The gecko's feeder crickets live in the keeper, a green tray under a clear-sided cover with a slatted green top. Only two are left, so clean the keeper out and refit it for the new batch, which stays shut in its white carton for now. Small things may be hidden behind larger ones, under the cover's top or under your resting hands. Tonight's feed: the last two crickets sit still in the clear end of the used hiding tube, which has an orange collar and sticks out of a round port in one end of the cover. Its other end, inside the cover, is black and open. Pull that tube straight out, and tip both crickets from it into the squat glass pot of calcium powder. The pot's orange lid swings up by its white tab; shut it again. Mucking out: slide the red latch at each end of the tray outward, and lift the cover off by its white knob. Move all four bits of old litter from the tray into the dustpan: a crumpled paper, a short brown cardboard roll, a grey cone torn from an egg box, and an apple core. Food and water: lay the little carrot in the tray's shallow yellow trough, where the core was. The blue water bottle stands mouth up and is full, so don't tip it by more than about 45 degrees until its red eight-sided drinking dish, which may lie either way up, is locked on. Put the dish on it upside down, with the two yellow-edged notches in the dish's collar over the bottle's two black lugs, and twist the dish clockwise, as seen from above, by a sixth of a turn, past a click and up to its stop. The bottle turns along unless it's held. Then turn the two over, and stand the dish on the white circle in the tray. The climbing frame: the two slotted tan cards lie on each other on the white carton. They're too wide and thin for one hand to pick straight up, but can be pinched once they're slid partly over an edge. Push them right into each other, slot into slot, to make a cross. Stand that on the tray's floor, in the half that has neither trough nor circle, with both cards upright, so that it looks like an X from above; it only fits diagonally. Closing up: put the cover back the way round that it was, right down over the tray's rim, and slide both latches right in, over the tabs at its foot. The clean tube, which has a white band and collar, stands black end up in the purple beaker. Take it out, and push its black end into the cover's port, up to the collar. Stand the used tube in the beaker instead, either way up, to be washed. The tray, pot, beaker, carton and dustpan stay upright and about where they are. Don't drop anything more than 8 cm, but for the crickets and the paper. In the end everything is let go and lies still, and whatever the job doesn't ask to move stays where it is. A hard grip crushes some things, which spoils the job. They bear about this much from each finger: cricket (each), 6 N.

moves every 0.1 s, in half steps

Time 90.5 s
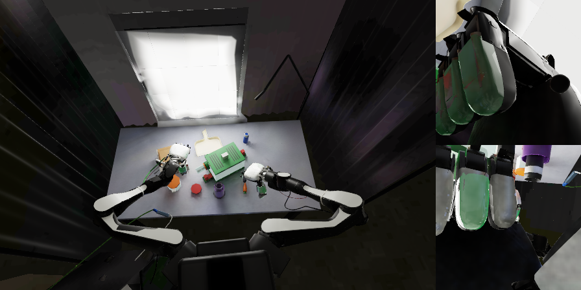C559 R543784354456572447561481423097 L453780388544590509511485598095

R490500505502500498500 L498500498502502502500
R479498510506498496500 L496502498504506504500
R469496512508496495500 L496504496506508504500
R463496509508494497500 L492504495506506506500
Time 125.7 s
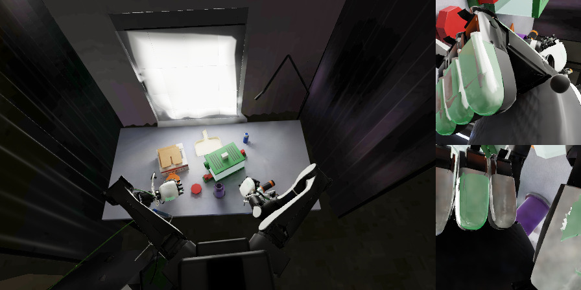C559 R549804354500600494550495413033 L435804357517598512595481526033

R522518502504504496490
R522518502504504496490
R518516501504504496490
R516514501
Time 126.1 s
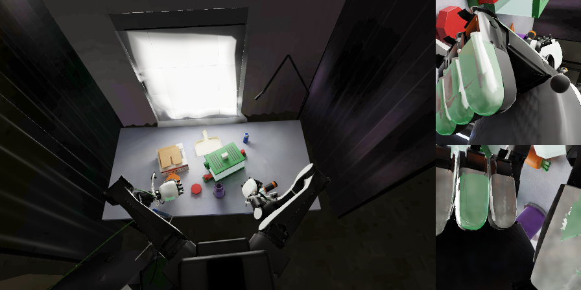C559 R552807354502600496547496412033 L435804357517598512595481526033

R514512501504502498490
R514510501
R514510501502502496490
R510508501
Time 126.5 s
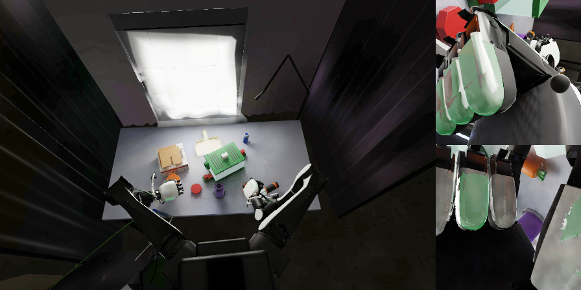C559 R554809354502600497545496411033 L435804357517598512595481526033

R508508503
R506508502
R508510503504500498490
R508510503
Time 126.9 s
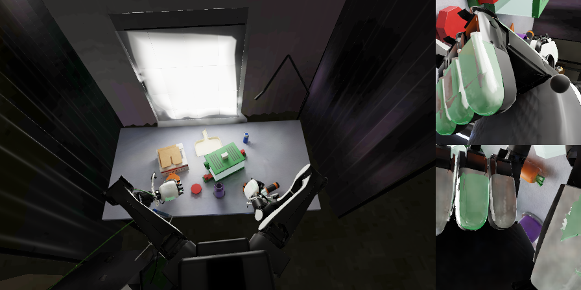C559 R555810354502600498545497411033 L435804357517598512595481526033

R508510501
R506510500
R506508500502502498490
R508508501
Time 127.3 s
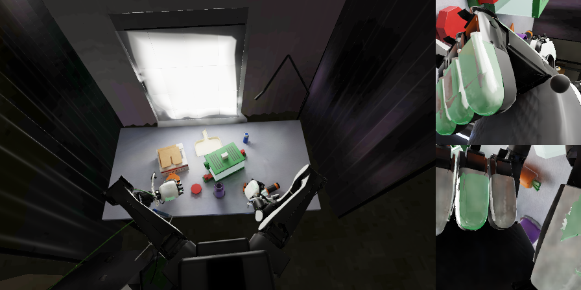C559 R556812354503600499544498410033 L435804357517598512595481526033

R508510501
R508510501
R508508503
R504504502502500498522
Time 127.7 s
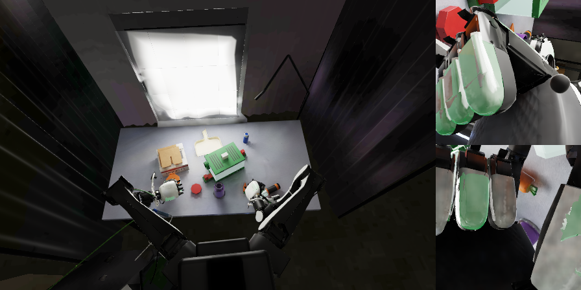C559 R557813354503600499544498410033 L435804357517598512595481526033

R504502502502500498522
R502502500500500498518
R502502500500500498512
R502502500500500498508
